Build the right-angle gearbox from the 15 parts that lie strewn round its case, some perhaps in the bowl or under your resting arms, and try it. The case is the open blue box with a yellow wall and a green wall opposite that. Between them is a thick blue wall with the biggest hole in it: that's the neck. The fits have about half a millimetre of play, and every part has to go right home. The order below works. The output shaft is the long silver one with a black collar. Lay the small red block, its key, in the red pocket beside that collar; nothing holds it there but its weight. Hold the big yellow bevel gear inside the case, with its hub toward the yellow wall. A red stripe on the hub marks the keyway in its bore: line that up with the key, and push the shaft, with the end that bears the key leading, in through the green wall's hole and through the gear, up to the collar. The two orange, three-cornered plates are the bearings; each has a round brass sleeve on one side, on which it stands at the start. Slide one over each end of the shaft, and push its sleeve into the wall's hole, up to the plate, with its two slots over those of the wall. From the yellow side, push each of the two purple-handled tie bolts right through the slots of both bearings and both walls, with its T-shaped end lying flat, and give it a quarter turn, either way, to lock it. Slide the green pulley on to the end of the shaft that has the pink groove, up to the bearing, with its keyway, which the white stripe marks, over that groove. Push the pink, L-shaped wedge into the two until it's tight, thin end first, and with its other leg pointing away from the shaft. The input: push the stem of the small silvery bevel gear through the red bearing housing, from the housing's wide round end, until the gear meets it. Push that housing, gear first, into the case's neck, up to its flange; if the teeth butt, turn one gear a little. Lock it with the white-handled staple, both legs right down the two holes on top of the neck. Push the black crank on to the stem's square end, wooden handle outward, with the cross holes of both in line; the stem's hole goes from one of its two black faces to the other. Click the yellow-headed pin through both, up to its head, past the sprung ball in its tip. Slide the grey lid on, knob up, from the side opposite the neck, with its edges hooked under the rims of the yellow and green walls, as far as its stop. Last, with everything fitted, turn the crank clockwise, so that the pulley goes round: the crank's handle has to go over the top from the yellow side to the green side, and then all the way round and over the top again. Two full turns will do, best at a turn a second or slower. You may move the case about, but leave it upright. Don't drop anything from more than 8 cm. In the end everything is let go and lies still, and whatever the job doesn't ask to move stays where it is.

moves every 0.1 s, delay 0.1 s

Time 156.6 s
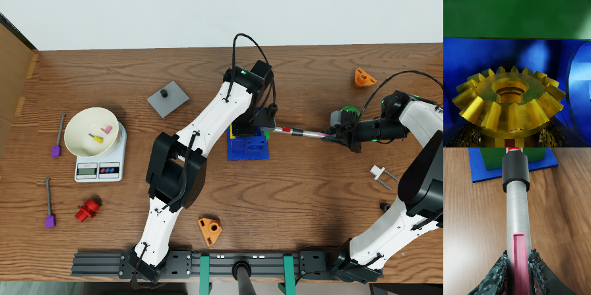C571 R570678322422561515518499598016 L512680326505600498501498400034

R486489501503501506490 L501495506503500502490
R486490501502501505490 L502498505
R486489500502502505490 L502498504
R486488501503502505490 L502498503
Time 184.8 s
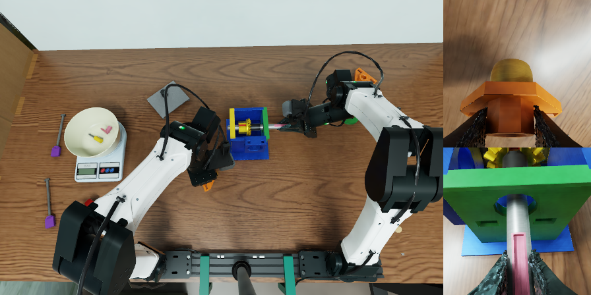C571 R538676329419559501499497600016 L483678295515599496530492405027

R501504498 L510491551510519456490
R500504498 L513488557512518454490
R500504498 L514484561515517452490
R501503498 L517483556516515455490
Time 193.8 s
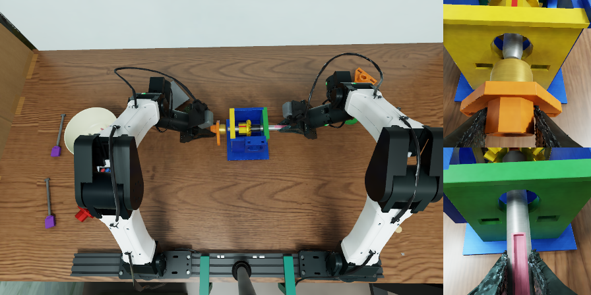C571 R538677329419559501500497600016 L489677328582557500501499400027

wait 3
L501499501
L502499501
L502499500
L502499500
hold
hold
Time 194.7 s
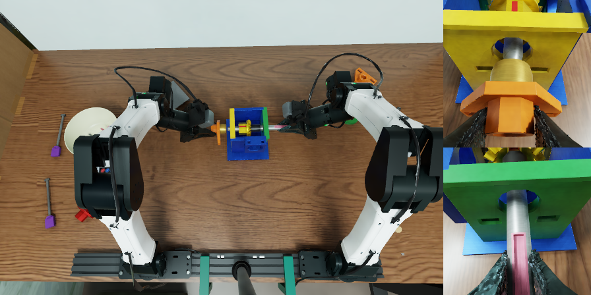C571 R538677329419559501500497600016 L490677328582557501501499400027

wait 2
L502501500
L503501501
L504501501503501500490
L504501501505503500490
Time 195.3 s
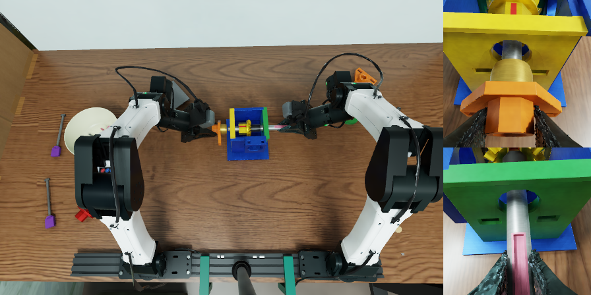C571 R538677329419559501500497600016 L490677328582558500501499400027

L503502500502501500490
L502503499498499500490
L503502499495497500490
L504502498493495499490
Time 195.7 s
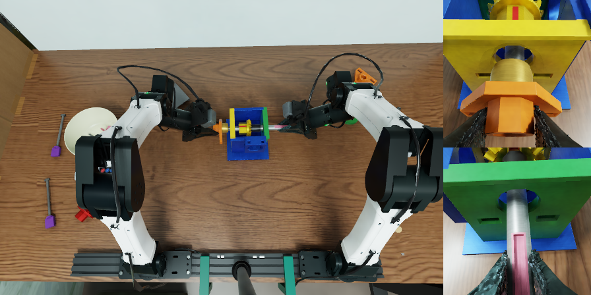C571 R539677329419559501500497600016 L491676328582558501501500400027

L506502499497498499490
L508502498501501499490
R497500499 L507501497
R497500499 L508501496503503499490
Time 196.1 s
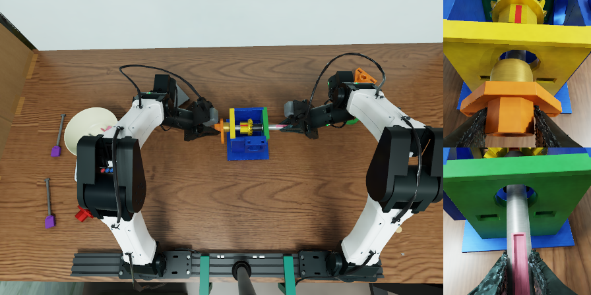C571 R540677329419559502501497600016 L493677329581558501503499400027

R497500499 L509501496504504499490
R497500499 L508501496504504499490
R497500499 L510501496501502498490
R497500499 L513501496498500498490
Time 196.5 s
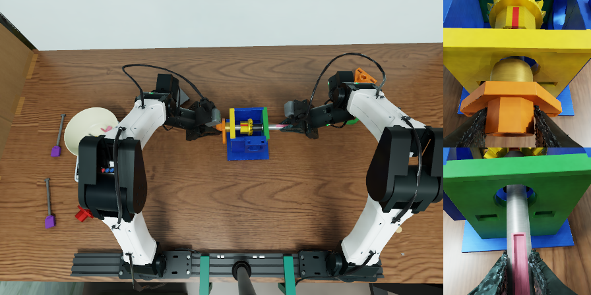C571 R540677329419559502501498600016 L494677329580559502501501400027

R497500499 L500500500500500500490
R497500499
R497500499
R497500499
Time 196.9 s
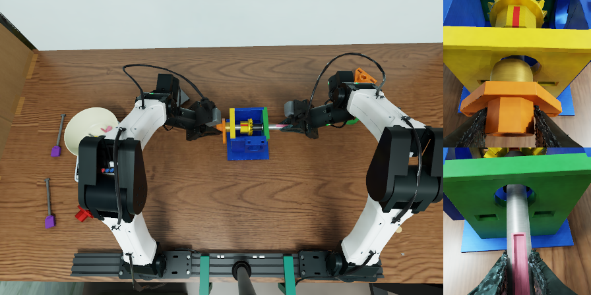C571 R540677329419559502501497600016 L494677329580560502502500400027

R498500500
hold
hold
L502499500500501498490
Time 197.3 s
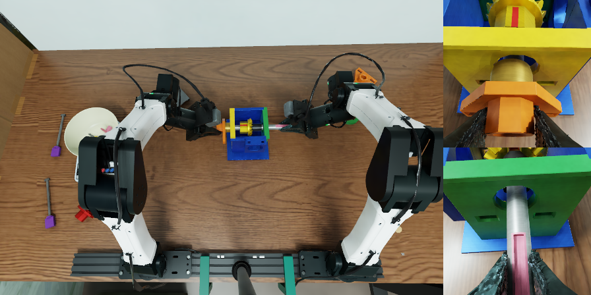C571 R539677329419559502501497600016 L494677329580560502501501400027

L504499499500501497490
L505498498501503495490
L506498496503505494490
L508498497501503495490
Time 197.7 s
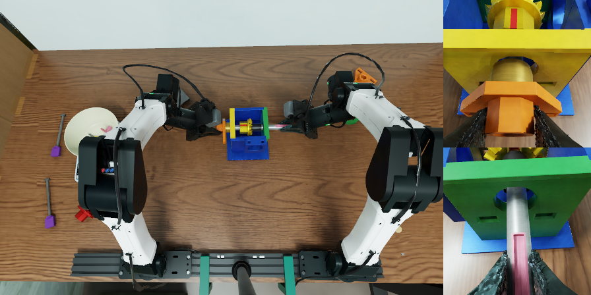C571 R539677329419559502501497600016 L494677329580559501500502400027

L510499497497500495490
L511500498493497496490
L513502498491495497490
L515501498494497497490
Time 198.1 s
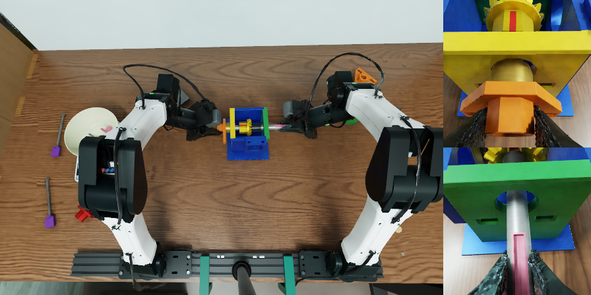C571 R539677329419559502500497600016 L495677328580559501501501400027

L500500500500500500490
L500500500
hold
hold
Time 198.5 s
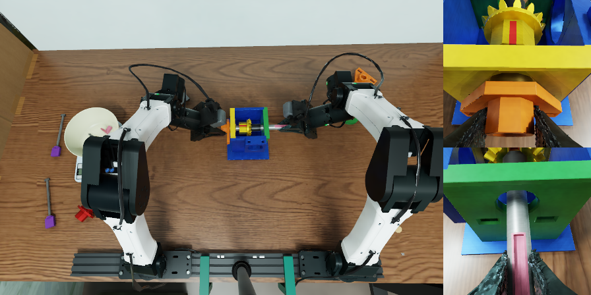C571 R539677329419559502500497600016 L497677328580560500500501400027

hold
L500499500499500498490
L503498499498501497490
L505497498500503496490
L507496498502505494490
L509496499500503494490
L511496499497501494490
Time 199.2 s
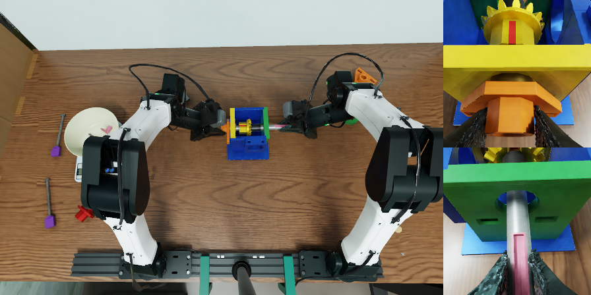C571 R539677329419559502500497600016 L497677328580560501499502400027

L513496498493499494490
L515496498491497494490
L517496498494500494490
L518496498498502494490
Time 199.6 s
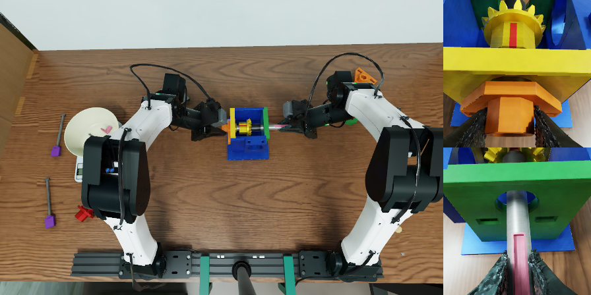C571 R539677329419559502500497600016 L498677328580560500501499400027

L515496498500503494490
L515496498499503494490
L500500500500500500490
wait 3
R500500500500500500514
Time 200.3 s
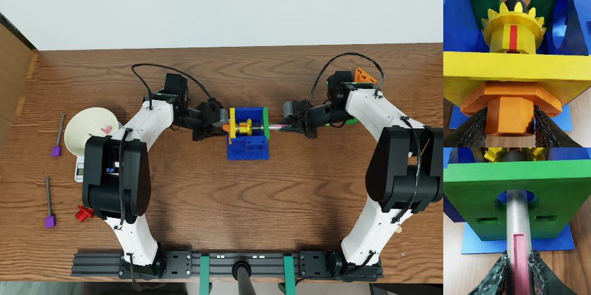C571 R539677329419559502500497600016 L498677328580560500501499400027

R500500500500500500509
R501500500500500500517
R502502499500500499509 L500500500
R502501499499500499506
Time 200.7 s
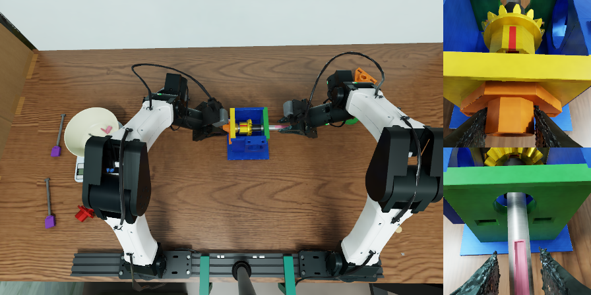C571 R539677329419558502500496600032 L498677328580560500501499400027

R503501499
R507493499
R511486498
R517480501501502499500
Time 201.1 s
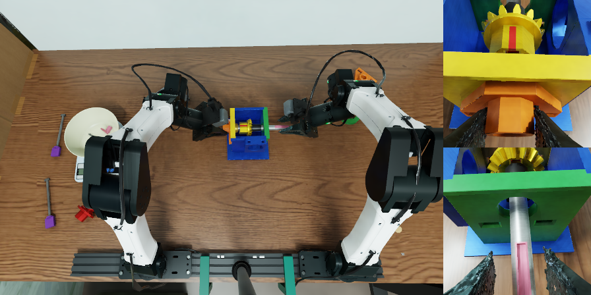C571 R539674328419558500499500600035 L498677328580560500501499400027

R524476505503504498500
R537483517501514496506
R548491528500524495506
R558501534495533493510
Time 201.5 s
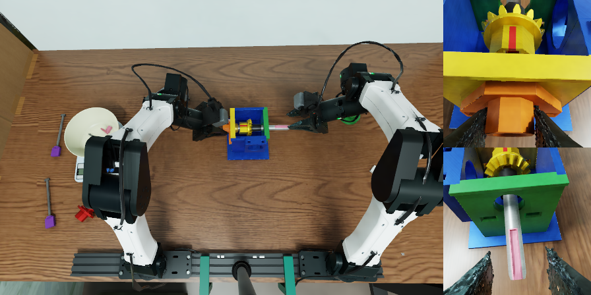C571 R546669332419558507508498600039 L498677328580560500501499400027

R562508534489539493507
R563513530484542494509
R563518528482544495506
R564520527481545496500
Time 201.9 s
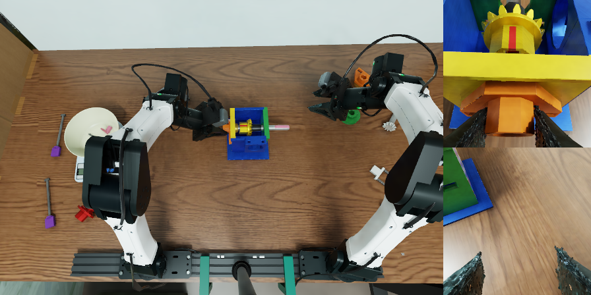C571 R568668349433563539548497588052 L498677328580560500501499400027

R565522527481546496500
R567524530482547496500
R571524535484548495500
R573527536484549495500
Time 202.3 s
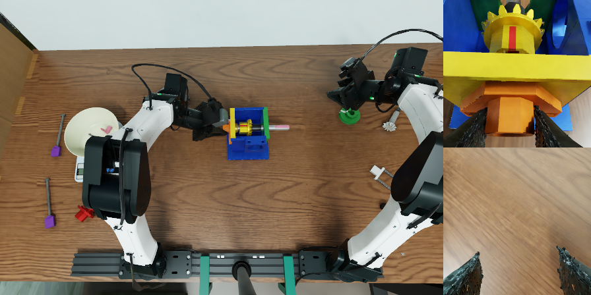C571 R583669359452569554577503564052 L498677328580560500501499400027

R575529535484549495500
R576529535485549494500
R577527533486549494500
R565526522488541495500
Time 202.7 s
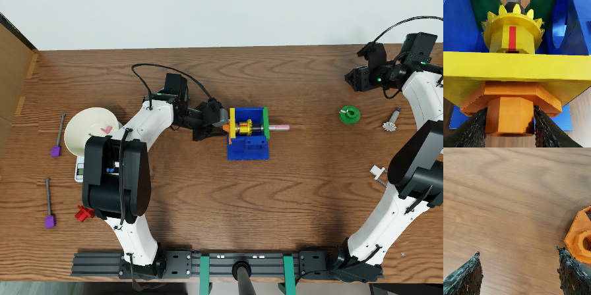C571 R605673374484578560598505520052 L498677328580560500501499400027

R553523514491533495500
R538520504493523495500
R527517499494515496500
R520517495495510497500
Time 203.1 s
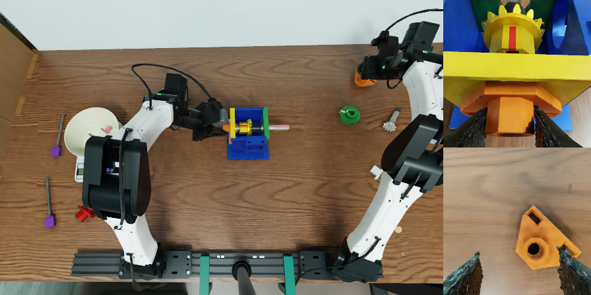C571 R614675379499581559600503498052 L498677328580560500501499400027

R516517496496507497500
R515518496496506497500
R514518496496505497500
R514518496496505497500
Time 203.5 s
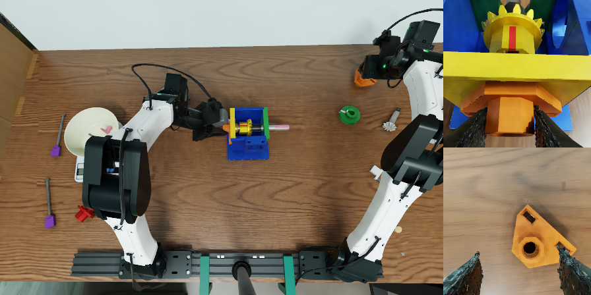C571 R615675379500581558600503495052 L498677328580560500501499400027

R514518496496505497500
R514518496496505497500
R513518496496505497500
R513518496496504497500
R513518496496504497500
R513518496496504497500
R513518496496504497500
R513518496496504497500
R512515496497504498500
R509509497498503498500
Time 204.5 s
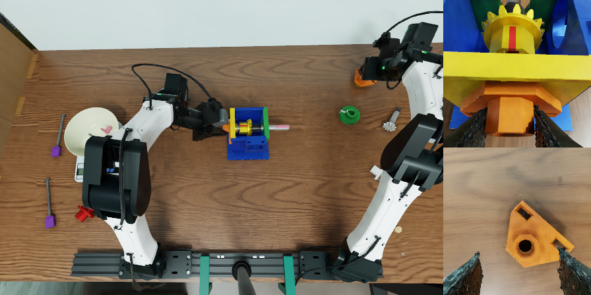C571 R617678378503583555600501492052 L498677328580560500501499400027

R505504499
R502502500
R501502500
R500502500
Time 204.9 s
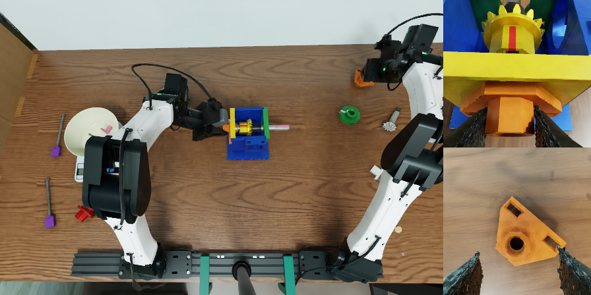C571 R618679377505583555600500491052 L498677328580560500501499400027

R500502500
R500502500
R500502500
R500502500
R500502500
hold
R499509499500500500510
R498516498500500500510
R497525497498500501512
R496528495497499501507
R496525497
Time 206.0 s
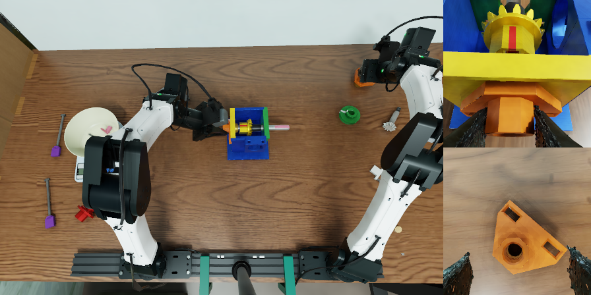C571 R619681379506582557600499491067 L498677328580560500501499400027

R495524495497499501500
R495523496496499502500
R496521498496499501500
R496518500497499501500
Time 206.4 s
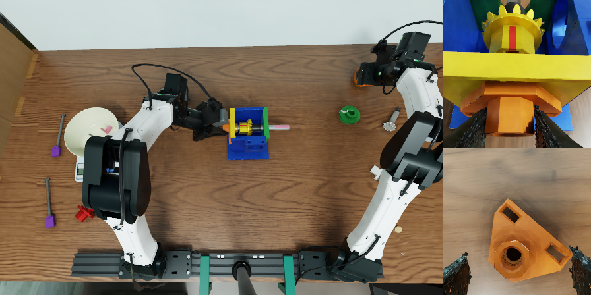C571 R619685379506582557600500491069 L498677328580560500501499400027

R497514503
R497506504
R497501505
R497499505
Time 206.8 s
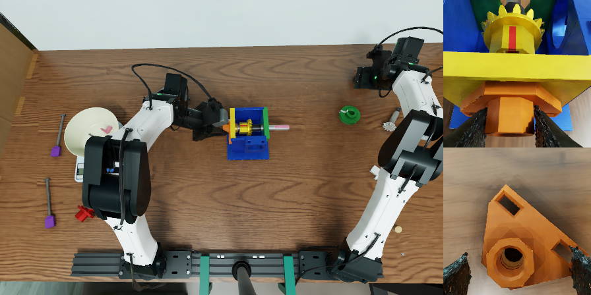C571 R619691379505584554600500491069 L498677328580560500501499400027

R497498505
R496500503
R496500503
R496500502
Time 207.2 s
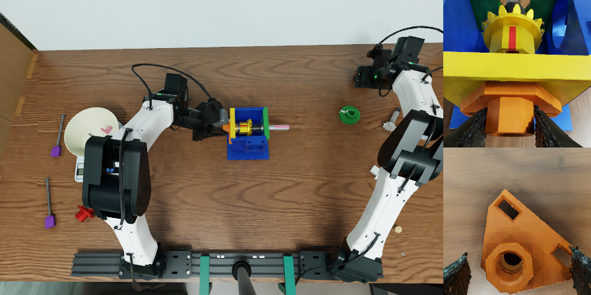C571 R619691379505583555600500491069 L498677328580560500501499400027

R496500502
R496500502
R496500502
R496500502
R497500502
R498500502
hold
R499499501
R499498501
R499499501
R499499501
R499498501
hold
R499499501
R499499501
R499498501
R499499501
R499499501
R499499501
R499499501
R499499501
R499498501501500500460
R499499501500500500460
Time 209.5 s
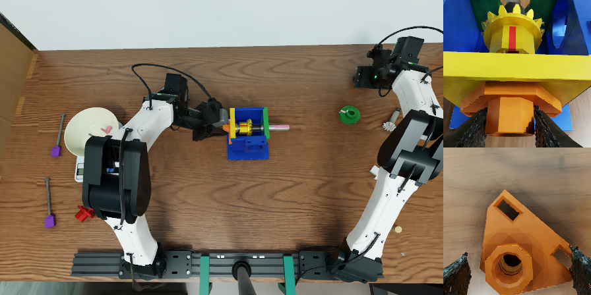C571 R619691380505583555600500491048 L498677328580560500501499400027

R499499500500500500460
R499500500500500500471
R498500500500500500475
R498500499500500500474
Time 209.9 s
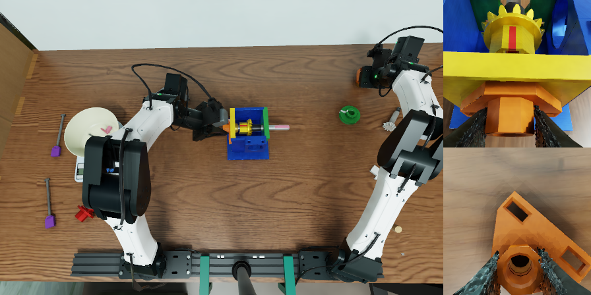C571 R619690380505583555600500491027 L498677328580560500501499400027

R498500499500500500474
hold
R498500499
R498500499
R498500499
R498501499
R498500499
R498501499
R498501499
R498501499
R498501499
R498501499
R498501499
R498501499
R498501499
R498501499
R498501499
R498501499
R498501499
R499501498
R499501498
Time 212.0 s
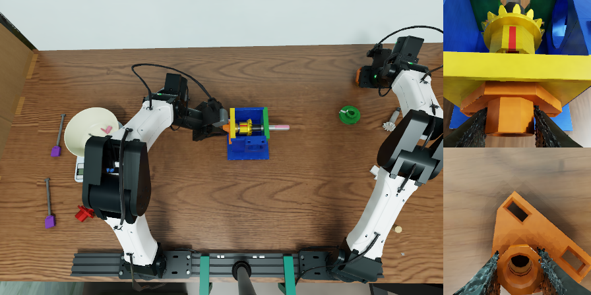C571 R619690380505583556600500491027 L498677328580560500501499400027

R499501498
R499501498
R499501498
R499500498
R499500498
R499494498
R499487498
R493476492497502506490
R486465486496504511490
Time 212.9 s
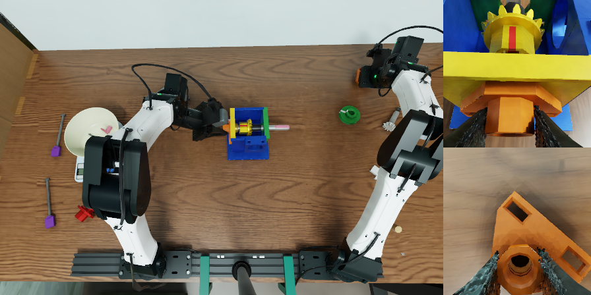C571 R618690379504585553600501490027 L498677328580560500501499400027

R474460478495508520490
R464456473496511529490
R456453470496513535490
R452454467496514538490
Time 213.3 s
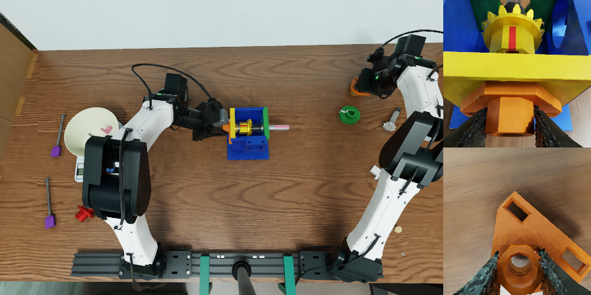C571 R609687367488591541595523478027 L498677328580560500501499400027

R450458465495515540490
R450463462493516541490
R449467461492516542490
R449468461492517543490
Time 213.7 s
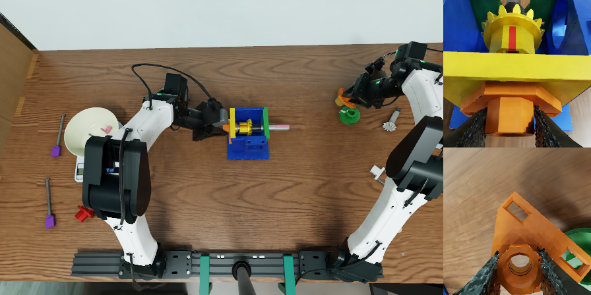C571 R595683356464587535579548461027 L498677328580560500501499400027

R451469461492517544490
R453469463492517544490
R454471463492517544490
R454473462491517544490
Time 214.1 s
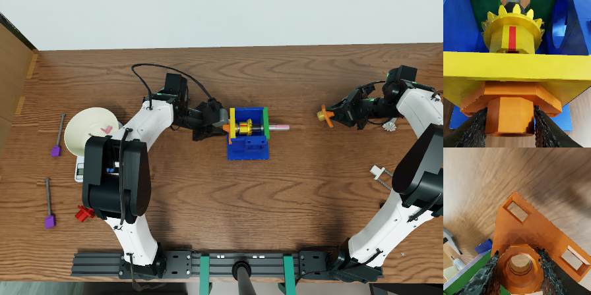C571 R578682341438572533547567442027 L498677328580560500501499400027

R456476464491516542490
R457479467490514541490
R466480478492510531490
R473481486493505523490
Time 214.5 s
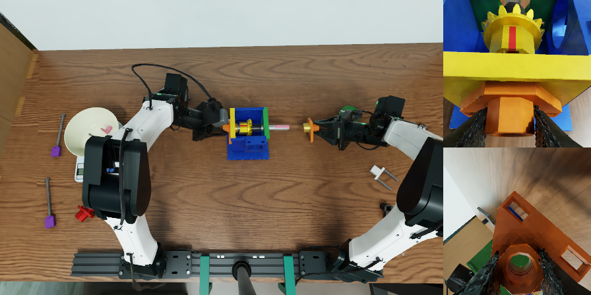C571 R565684329423548541507571430027 L498677328580560500501499400027

R483479495497502514490
R490479498500500510490
R494480500502499507490
R496481500504499505490
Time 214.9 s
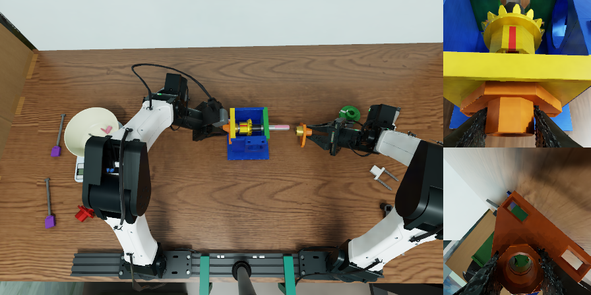C571 R561683328420543541498567426027 L498677328580560500501499400027

R496481500505498504490
R497482500504498504490
R497481500505498504490
R497481500505498504490
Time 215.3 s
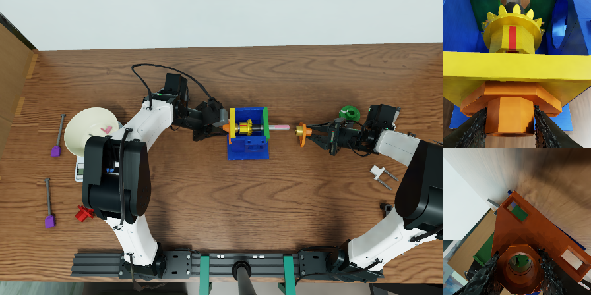C571 R561683328420543541498567426027 L498677328580560500501499400027

R497481500505498504490
R497482500505498503490
R497482500505498503490
R497482500505498503490
R497482500505498503490
R497482500505498503490
R497484500504498503490
R498490500502499503490
R499495500
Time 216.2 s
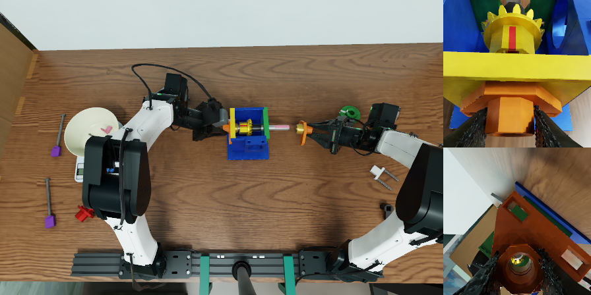C571 R560679328418540542497569428027 L498677328580560500501499400027

R500497500
R500497501
R500498501
R500498501
R500498501
R500498501
R500498501
R500498501
R500498501
hold
R497499501501499500490
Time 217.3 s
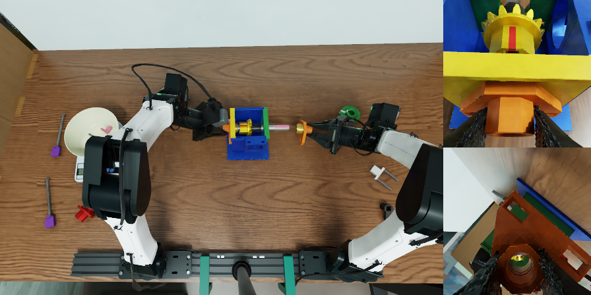C571 R560679328418539541497569428027 L498677328580560500501499400027

R495499502501498501490
R492499503
R492500504500497501490
R494501503
R496502503
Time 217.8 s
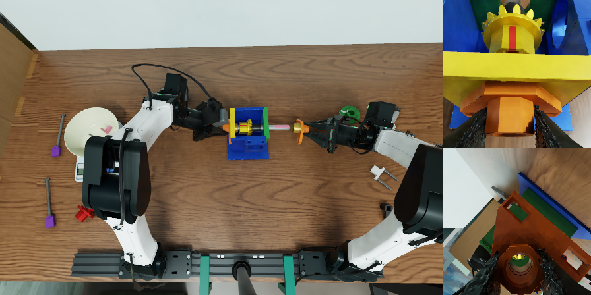C571 R557678328416538540498570429027 L498677328580560500501499400027

R498502505500499501490
R499502505
R500502505
R501503505
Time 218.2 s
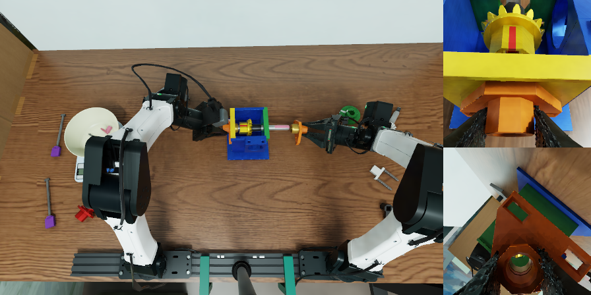C571 R556678328415537538498570428027 L498677328580560500501499400027

R501503505
R501503505
R501503505
R502503505
R502503505
R501503505
R501504504
R501504504
R501504504
R501504504
R501504504
R501504504
R501504504
R501504504
R501505503
R501504501
R501502500
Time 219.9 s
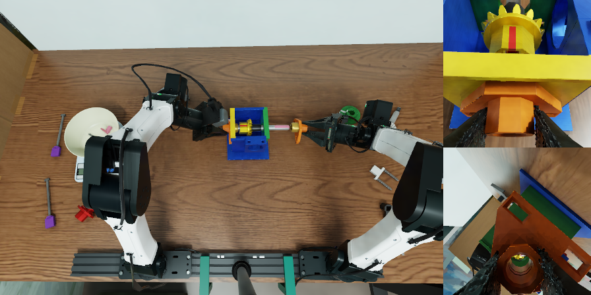C571 R556678329415537538498570428027 L498677328580560500501499400027

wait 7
R499502500
R497501501
R496501500
R495501500
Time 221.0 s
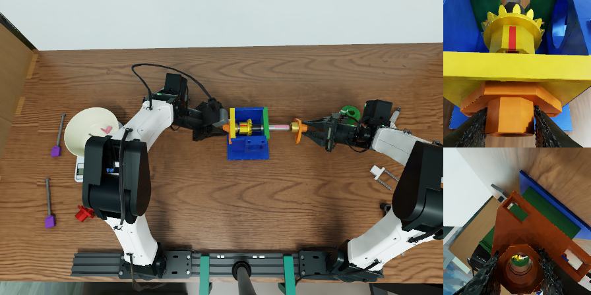C571 R556678329415537539498570429027 L498677328580560500501499400027

R495501498
R495502497
R495502497
R494502496
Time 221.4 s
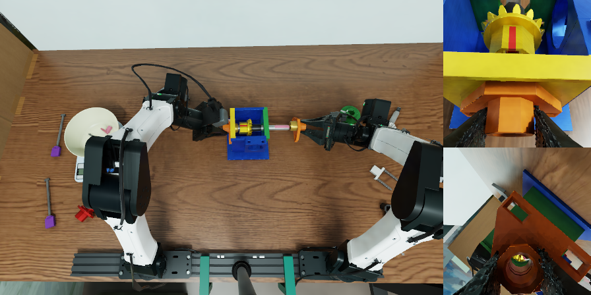C571 R555678330415536539498571430027 L498677328580560500501499400027

R492503495497501500490
R490503494497501500490
R487504492496500500490
R485503490496500501490
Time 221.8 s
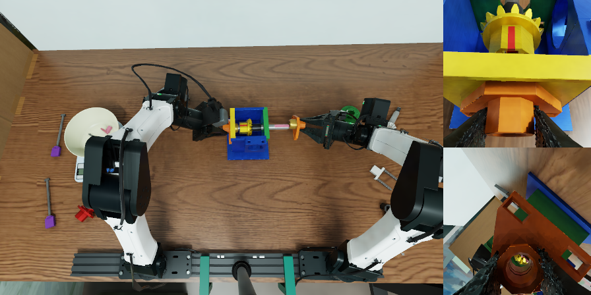C571 R555678332416536540497572430027 L498677328580560500501499400027

R482501490496499501490
R500500500500500500490
R500500500500500500490
hold
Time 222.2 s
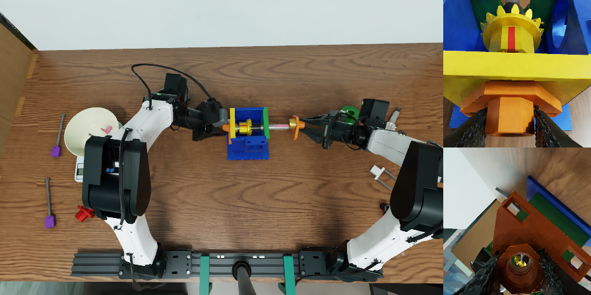C571 R555678332417537541497572430027 L498677328580560500501499400027

hold
hold
R505500500
R510500500
R510500500
